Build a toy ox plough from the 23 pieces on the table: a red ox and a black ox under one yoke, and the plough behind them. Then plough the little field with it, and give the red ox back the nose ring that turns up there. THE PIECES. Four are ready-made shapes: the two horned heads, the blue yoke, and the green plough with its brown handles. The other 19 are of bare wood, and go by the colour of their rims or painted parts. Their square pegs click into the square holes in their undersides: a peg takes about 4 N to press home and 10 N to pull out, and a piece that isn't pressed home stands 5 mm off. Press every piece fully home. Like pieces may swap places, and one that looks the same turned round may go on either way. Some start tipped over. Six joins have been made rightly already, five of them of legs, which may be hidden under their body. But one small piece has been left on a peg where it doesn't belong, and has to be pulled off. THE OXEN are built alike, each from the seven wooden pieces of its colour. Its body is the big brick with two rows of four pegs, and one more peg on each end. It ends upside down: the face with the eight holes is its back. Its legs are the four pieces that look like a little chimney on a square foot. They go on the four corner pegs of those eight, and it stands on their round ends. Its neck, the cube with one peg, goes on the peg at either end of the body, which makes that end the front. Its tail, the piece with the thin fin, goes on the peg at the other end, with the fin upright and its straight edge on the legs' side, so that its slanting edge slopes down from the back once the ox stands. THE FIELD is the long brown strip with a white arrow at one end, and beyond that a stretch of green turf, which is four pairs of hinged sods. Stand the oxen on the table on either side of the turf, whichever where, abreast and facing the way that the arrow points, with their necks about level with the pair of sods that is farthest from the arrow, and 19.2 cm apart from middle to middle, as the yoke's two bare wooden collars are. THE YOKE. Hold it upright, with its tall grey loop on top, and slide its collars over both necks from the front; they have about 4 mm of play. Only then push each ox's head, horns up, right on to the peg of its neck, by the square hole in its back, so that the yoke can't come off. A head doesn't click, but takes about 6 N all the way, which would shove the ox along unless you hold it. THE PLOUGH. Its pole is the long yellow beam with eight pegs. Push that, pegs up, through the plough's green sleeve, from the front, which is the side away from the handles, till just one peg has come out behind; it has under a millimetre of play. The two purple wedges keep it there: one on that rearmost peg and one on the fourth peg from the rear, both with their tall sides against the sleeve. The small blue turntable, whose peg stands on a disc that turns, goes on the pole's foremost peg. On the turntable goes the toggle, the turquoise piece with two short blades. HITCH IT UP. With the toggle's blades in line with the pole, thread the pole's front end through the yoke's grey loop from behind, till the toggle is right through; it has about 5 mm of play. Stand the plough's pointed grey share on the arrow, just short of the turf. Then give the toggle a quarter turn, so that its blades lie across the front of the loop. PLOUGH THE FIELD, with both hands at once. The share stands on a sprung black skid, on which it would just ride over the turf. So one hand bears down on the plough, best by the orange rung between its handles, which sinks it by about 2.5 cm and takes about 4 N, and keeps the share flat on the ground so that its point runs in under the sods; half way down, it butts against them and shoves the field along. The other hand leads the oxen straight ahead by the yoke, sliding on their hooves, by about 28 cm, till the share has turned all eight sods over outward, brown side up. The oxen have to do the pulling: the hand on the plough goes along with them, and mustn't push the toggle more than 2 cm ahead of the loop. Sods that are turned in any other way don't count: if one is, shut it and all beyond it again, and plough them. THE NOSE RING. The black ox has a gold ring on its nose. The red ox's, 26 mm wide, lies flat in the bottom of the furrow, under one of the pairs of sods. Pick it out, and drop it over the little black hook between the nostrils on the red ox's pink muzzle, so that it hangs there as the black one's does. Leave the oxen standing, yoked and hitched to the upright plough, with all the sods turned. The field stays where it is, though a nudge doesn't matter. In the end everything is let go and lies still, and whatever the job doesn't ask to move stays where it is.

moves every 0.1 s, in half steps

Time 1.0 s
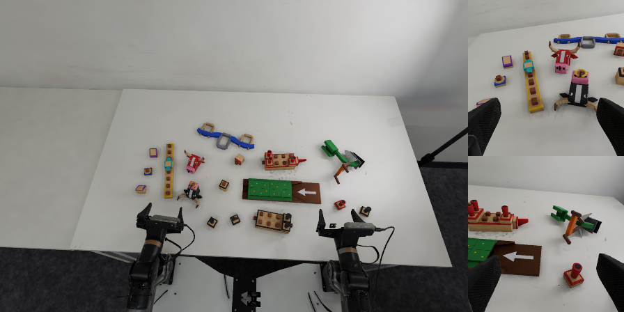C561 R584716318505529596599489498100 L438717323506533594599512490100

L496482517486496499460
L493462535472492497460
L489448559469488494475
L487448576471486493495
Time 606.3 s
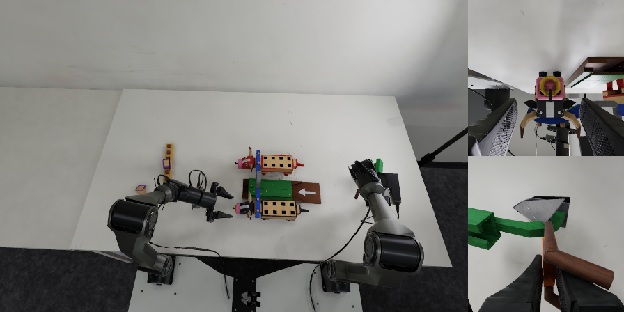C561 R620719334549587508490514402013 L493733327582557491510501600064

R487488443515536527490
R482488447516534528490
R479490453516534528490
R476490455516534528490
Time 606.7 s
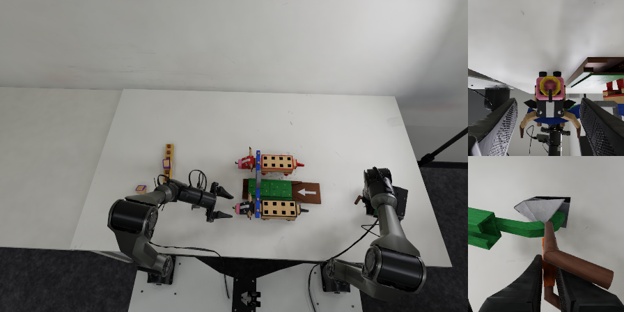C561 R618718326536593507468520407013 L493733327582557491510501599064

R472492461516532528490
R469492463517532530490
R466492468517532530490
R463490474518532532490
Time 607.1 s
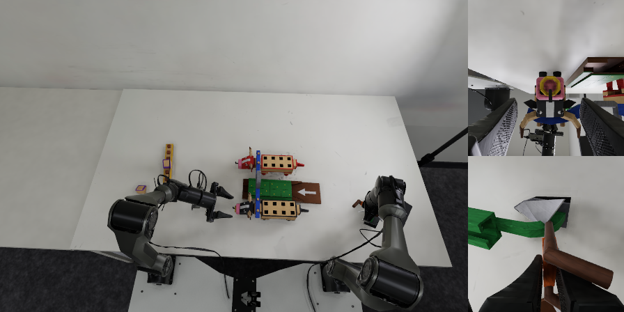C561 R614718320522597511448521417013 L493733327582557491510501599064

R461490481520530530490
R459488485521530532490
R458488490521528532490
R458486496521528532490
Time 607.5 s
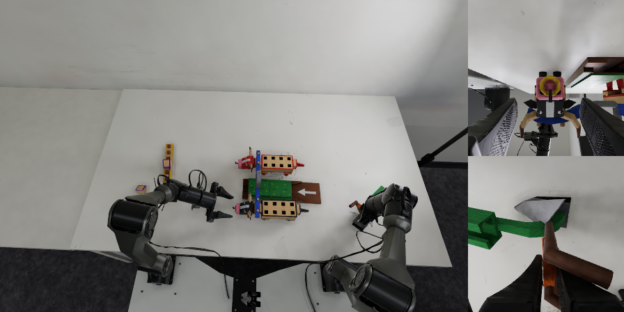C561 R608717317507598519430519431013 L493733327582557491510501599064

R459484500521528532490
R460482505524528532490
R461480509524528532490
R463478512524526532490
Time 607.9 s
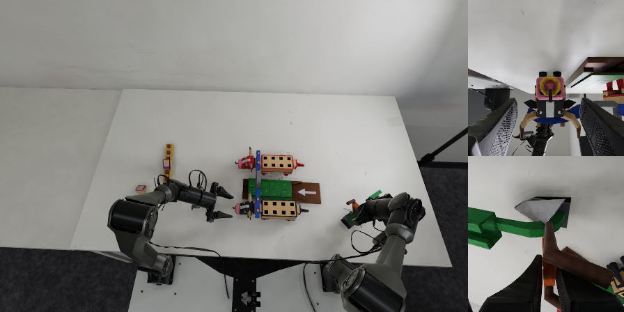C561 R603715317495595530417513446013 L493733327582557491510501599064

R469486516521522529490
R473496515518518524490
R481506511508512516490
R488510510505506509490
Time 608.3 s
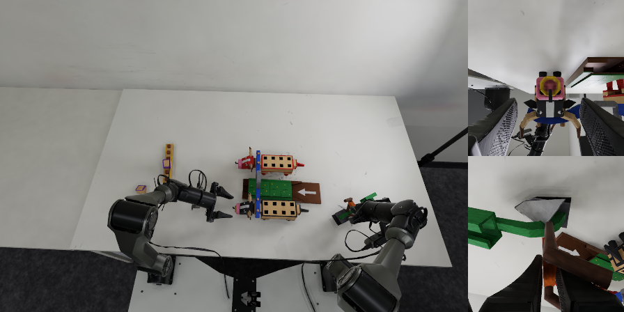C561 R599716318486592537411505455013 L493733327582557491510501599064

R494510508501504504490
R498512510
R498512510500502503490
R499514508
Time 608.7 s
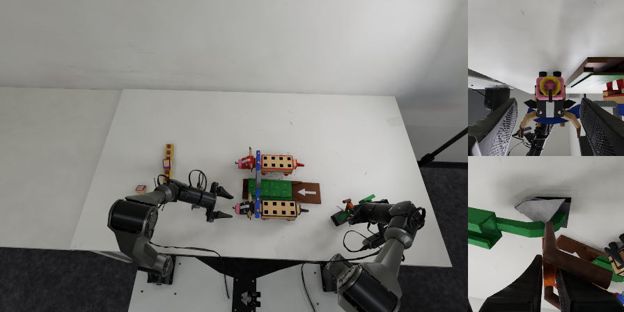C561 R599718318486592536410504456013 L493733327582557491510501599064

R498512510
R498506510
R498502510
R496498511
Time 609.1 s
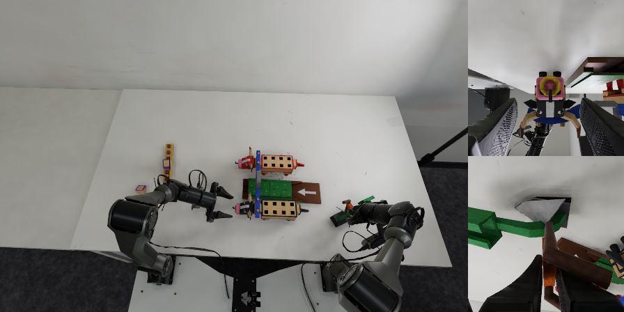C561 R599720318486592536410503456013 L493733327582557491510501599064

R496498511
R496498511
R498498510
R498498510
R498498507
R498498507
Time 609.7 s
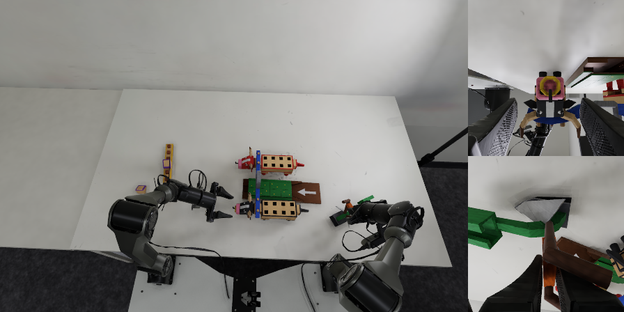C561 R599720318485592536410503456013 L493733327582557491510501599064

R498498507
R498498507
R497498505
R497498505
R498498504
R498498504
R498498504
R498498504
R500498503
R500498503
R500498503
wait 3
R501504504499500493490
R503510503498498486490
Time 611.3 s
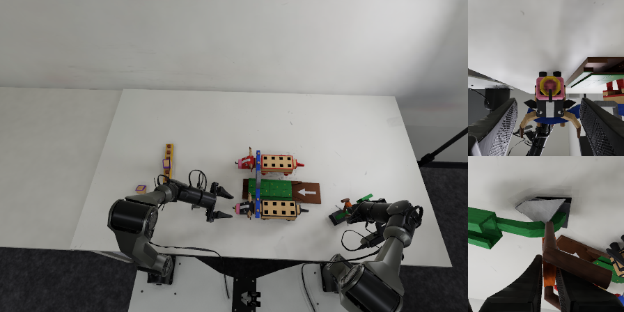C561 R598720320486592537411504455013 L493733327582557491510501599064

R504512502497498484490
R507514496498498486490
R507514496498500488490
R505508496501500492490
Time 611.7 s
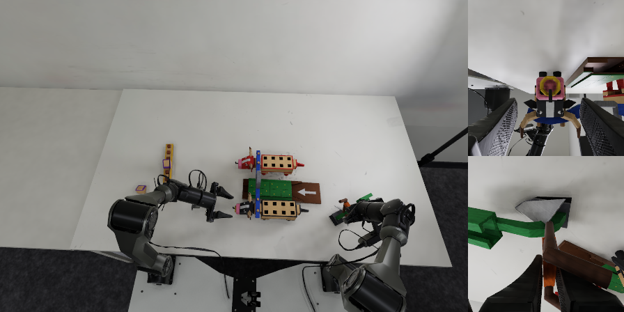C561 R598722320491593536412509454013 L493733327582557491510501599064

R505504496501500494530
R503504495499500496530
R502504493499500496522
R501504492
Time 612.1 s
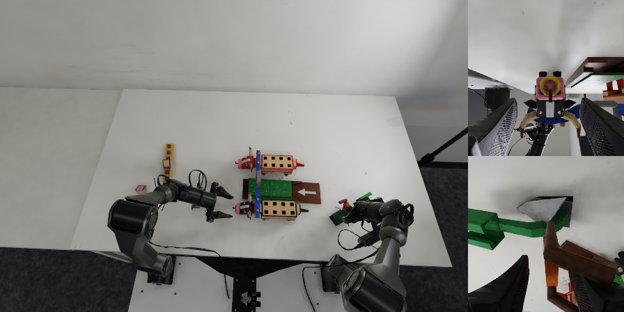C561 R599723320492593536412510454041 L493733327582557491510501599064

R501502492
R502500493
R502500493
R502500493
R502500493
R502500493
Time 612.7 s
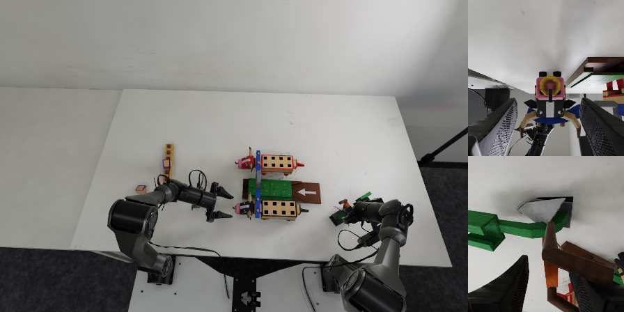C561 R599723320492593536412510454041 L493733327582557491510501599064

R502500493
R501502494
hold
hold
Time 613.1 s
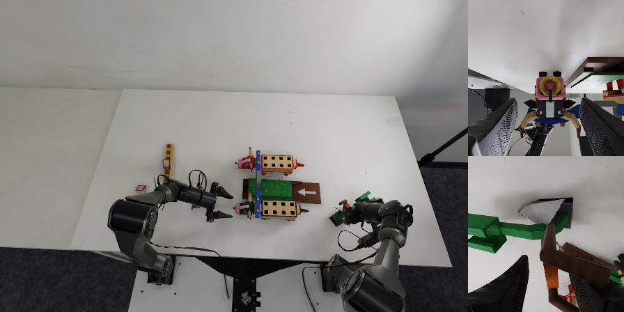C561 R599723320493593536412511454041 L493733327582557491510501599064

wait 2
R503472487
R502444477
R496430470508498494529
R486430465514498486529
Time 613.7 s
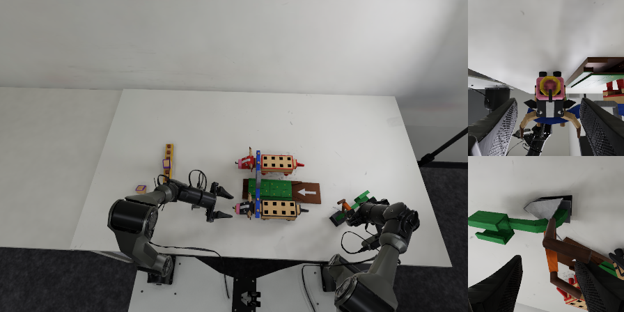C561 R599715317496592539412516455061 L493733327582557491510501599064

R478442461521496478515
R474452462525494471500
R474468462523490468500
R478478464520486465500
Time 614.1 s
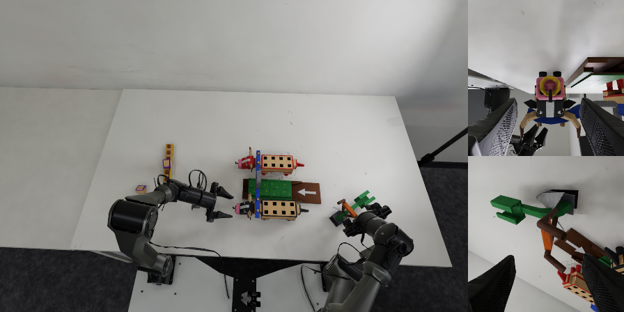C561 R596707311510585552417536458069 L493733327582557491510501599064

R490488469513482463500
R498494476506476461500
R510498484499474462500
R521498491495472460500
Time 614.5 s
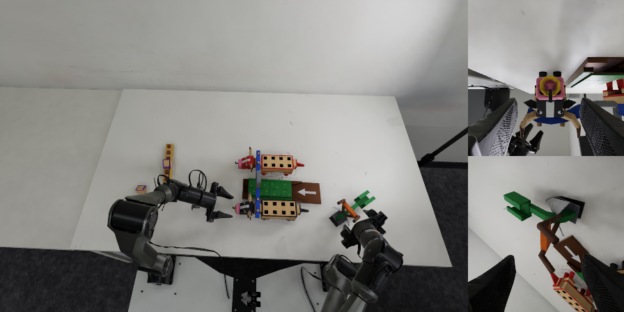C561 R595706306521579558433555450069 L493733327582557491510501599064

R527498498490470459500
R530498501488468461500
R531498506487468459500
R532498507485468460500
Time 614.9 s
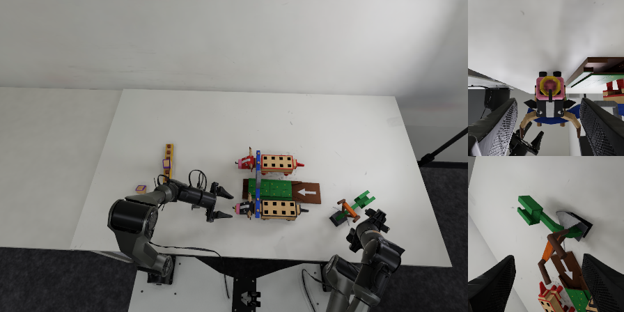C561 R599706306528577557455563437069 L493733327582557491510501599064

R530498509484466462500
R530498511482466463500
R527500514482466463500
R526498515483466464500
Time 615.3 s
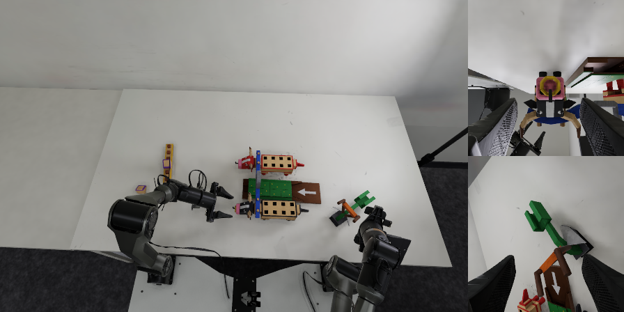C561 R603706307534575556481564426069 L493733327582557491510501599064

R525498518483466464500
R525496518481466464500
R524496519481466464500
R521494522483466464500
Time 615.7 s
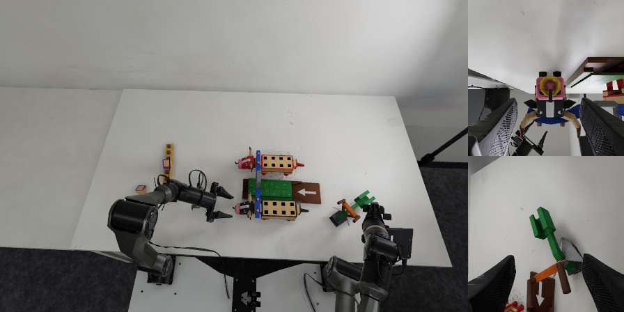C561 R607705309538574556506558419069 L493733327582557491510501599064

R519494523483464464500
R519494526482464466500
R517498530479464465500
R515500534478464467500
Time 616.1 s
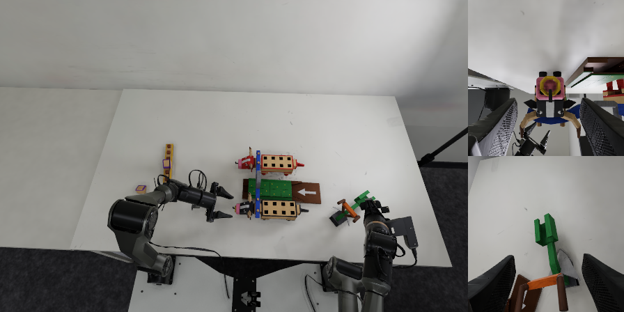C561 R610705312541572556532546417069 L493733327582557491510501599064

R516508541474466472500
R516514547470468476500
R518528556464472485500
R517536561462476492500
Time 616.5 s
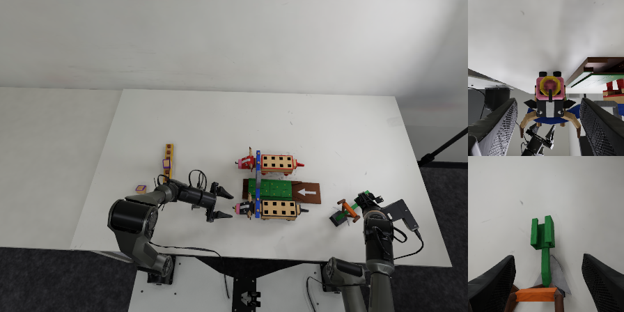C561 R612710318541578548548526416069 L493733327582557491510501599064

R516546557463482499500
R512546549467486501500
R510542541473490502500
R508528532483494501500
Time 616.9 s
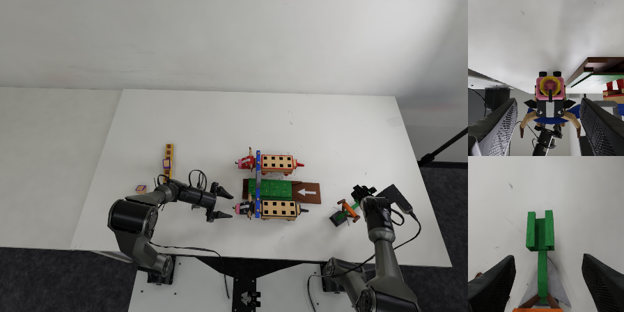C561 R614719324536587533553510416069 L493733327582557491510501599064

R509522526490494500500
R508518525493496501500
R508518522494496499500
R509514521
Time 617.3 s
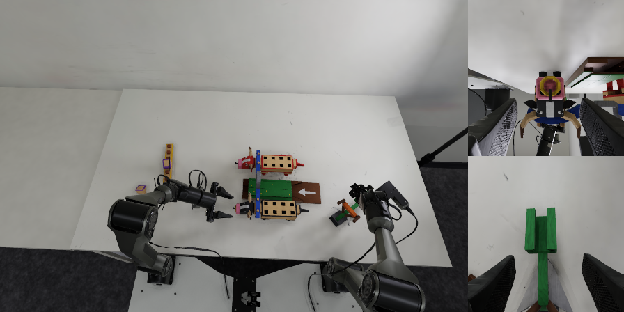C561 R615723326535589529554506416069 L493733327582557491510501599064

R508512519497498500500
R507512518496498501500
R507512518
R508512516497500500500
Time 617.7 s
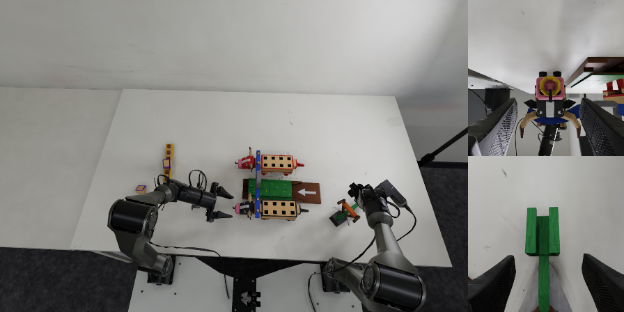C561 R615725327534590527555504416069 L493733327582557491510501599064

R507508515
R507502512
R506498513
R505496512
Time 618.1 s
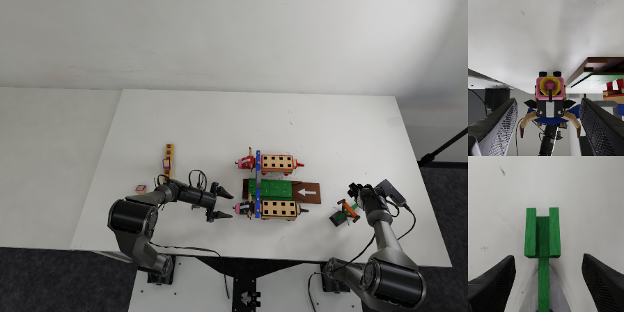C561 R615726328534590526555503417069 L493733327582557491510501599064

R505496512
R505496512
R505498512
R505498512
R503498510
R503496510
R503496510
R503496510
R503498510
R503496510
R504498507
R504498507
R504498507
R504500507
R502500506
R502498506
R502500506
R502500506
R502498506
R502498506
R502498506
R507512512499498498500
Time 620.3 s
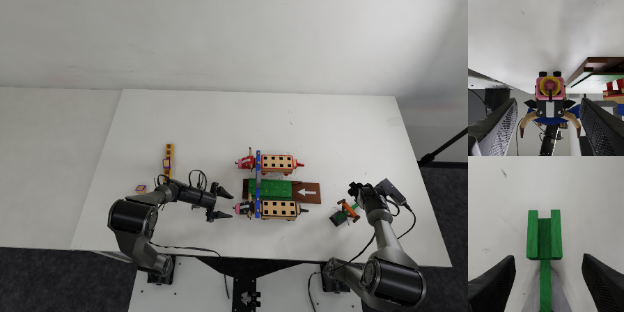C561 R616726329534590526555503417069 L493733327582557491510501599064

R513524518
R517530520
R516530516499500498500
R513528510
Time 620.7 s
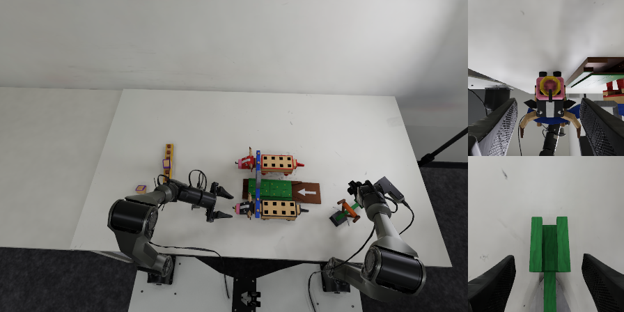C561 R617730332535590526556502417069 L493733327582557491510501599064

R508520504
R508518501
R507520499
R507522499
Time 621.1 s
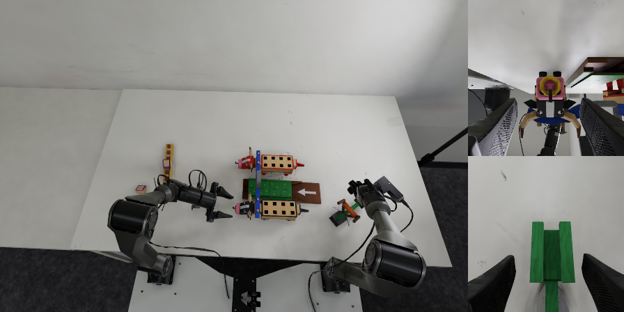C561 R619732333535590526556502417069 L493733327582557491510501599064

R506524498
R509524498
R506518498
R503512495
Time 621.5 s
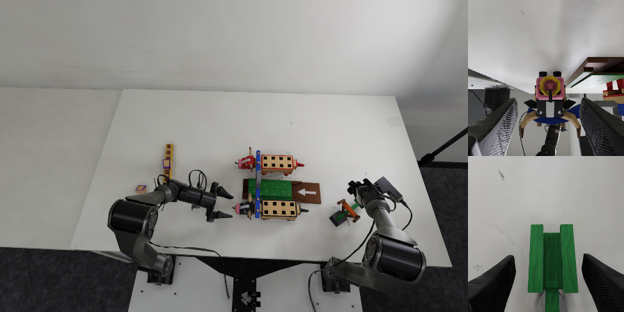C561 R620735334535590526556502417069 L493733327582557491510501599064

R501508494
R502508493
R502508493
R501508494
R501508494
R501508494
R501508494
R501508494
R501508494
R501506494
R499502496
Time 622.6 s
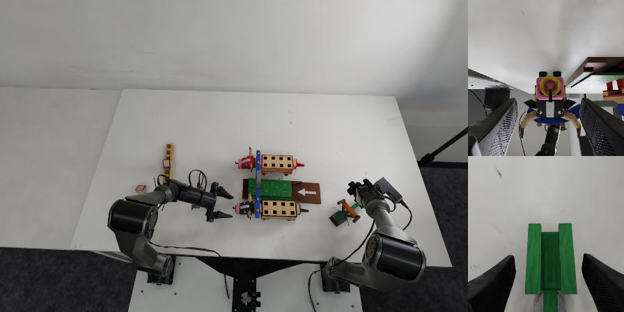C561 R620736333535590525556502417069 L493733327582557491510501599064

R500500497
hold
hold
R499500498500500500460
R499500498500500500460
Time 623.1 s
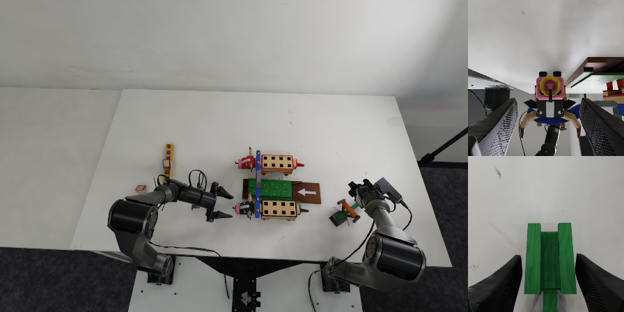C561 R620736333535590525556501417049 L493733327582557491510501599064

R500500500500500500460
R500500500500500500460
R500500500500500500460
R500500500500500500460
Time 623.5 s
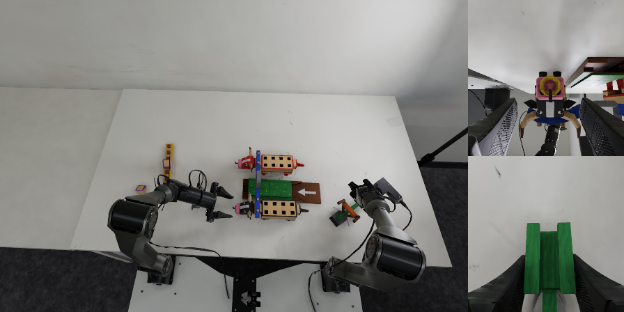C561 R620736333535590525556501417042 L493733327582557491510501599064

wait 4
L495482504514502501496
L491464510528506503500
L479470515537510511500
L468488521540514516500
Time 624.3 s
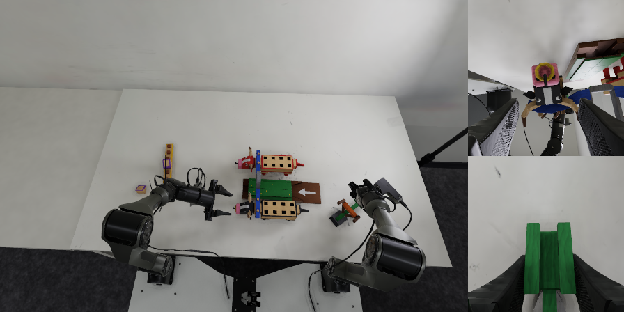C561 R620736333535590525556501417042 L492728329581559496514488598061

L460506523539516522500
L454516526539518525500
L449520527537518529500
L446522529537520529500
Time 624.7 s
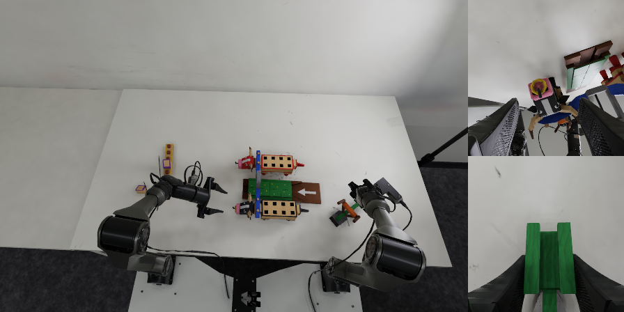C561 R620736333535590525556501417042 L485729332572569501527471592061

L445522530536520530500
L443522532536520530500
L440520534535520533500
L438520535535520533500
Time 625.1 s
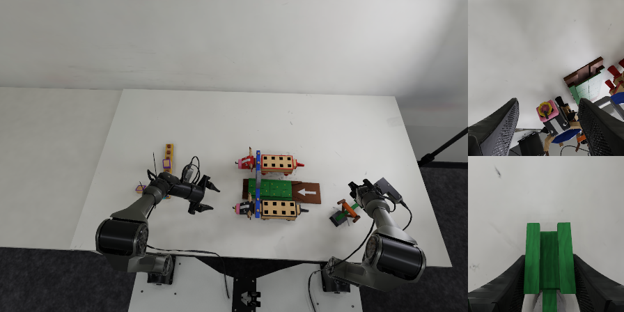C561 R620736333535590525556501417042 L477732336561579506543461582061

L435516538535520533500
L435514541534520532500
L434510542534520534500
L433506545534522534500
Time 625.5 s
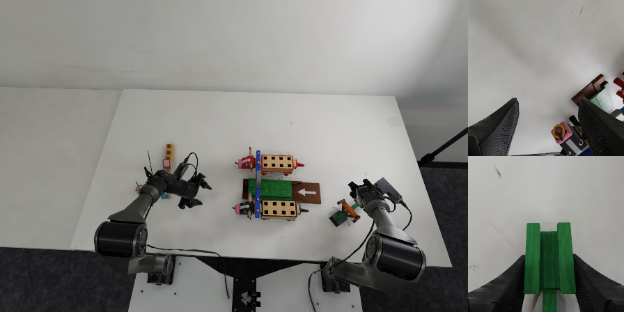C561 R620736333535590525556501417042 L467734341548587513558457569061

L432502546534522534500
L432500546534522534500
L432496546532522536500
L430492548532522536500
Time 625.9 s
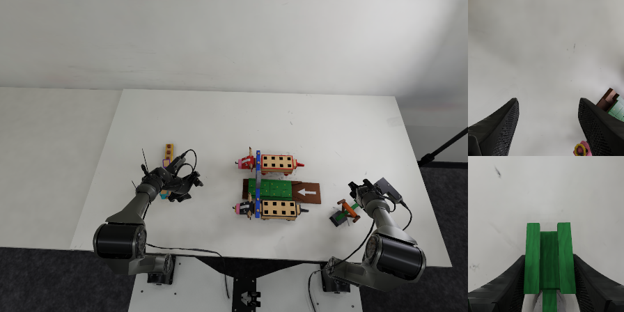C561 R620736333535590525556501417042 L457734347535591522574459553061

L429488546531522537500
L429486546531522537500
L430484548531522537500
L430480548531524537500
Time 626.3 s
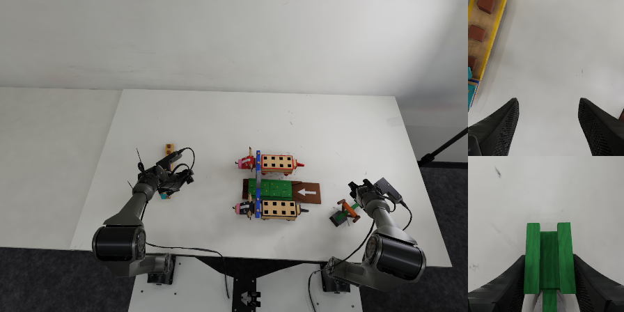C561 R620736333535590525556501417042 L447733353521593531587467538061

L430476548529524538500
L432474546528524539500
L432474546525524539500
L432476546523524540500
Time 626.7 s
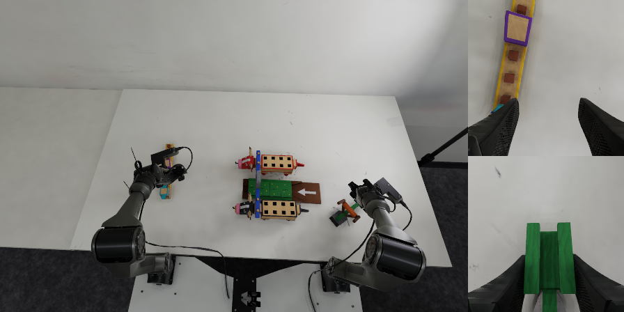C561 R620736333535590525556501417042 L437730359508591540596482522061

L435492544518524537500
L443506537510522534500
L456514529505518525500
L472522523500510516500
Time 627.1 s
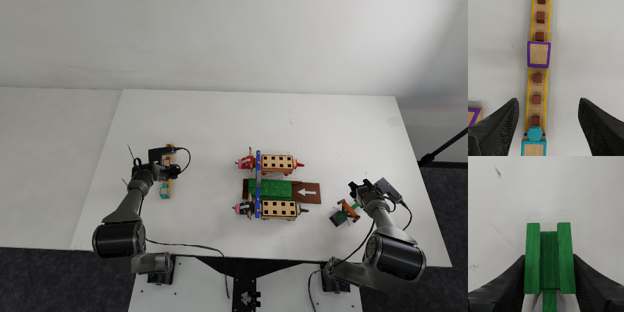C561 R620736333535590525556501417042 L430730363499590544599495511061

L481524518500508510500
L486524517501504507500
L487520516502504506500
L490518513501502504500
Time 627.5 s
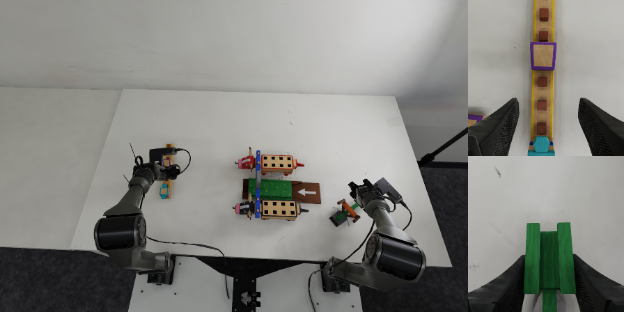C561 R620736333535590525556501417042 L428734364497591542600499509061

L492518512501502504500
L491520510499502506500
L492518512
L493512511
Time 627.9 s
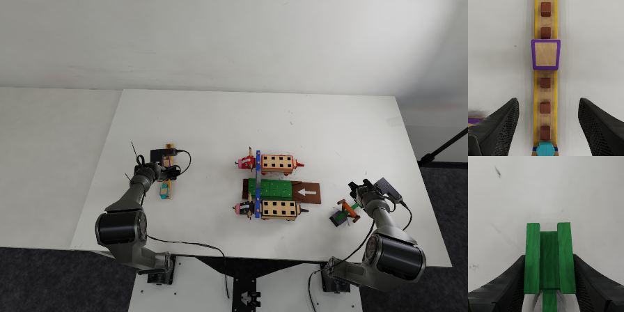C561 R620736333535590525556501417042 L427737364496591540600501507061

L495506512
L495504509
L498502510
L498502510
L496502508
L495502509
L496502508
L496502508
L498502510
L496502508
L496502508
L496502508
L498502510
L496502508
